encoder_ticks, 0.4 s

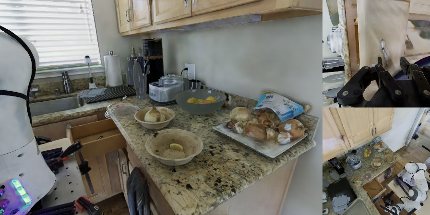R joints 136 83 -29 -89 -26 115 58, 60 487 -121, 95 -14 -30, -30 1 -95, 44. Camera 121 -493 402, 50 78 -36, 83 -55 -4
3592,2987,1722,1041,1748,3351,2704,44

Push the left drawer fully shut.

3558,3025,1702,1056,1687,3388,2731,44
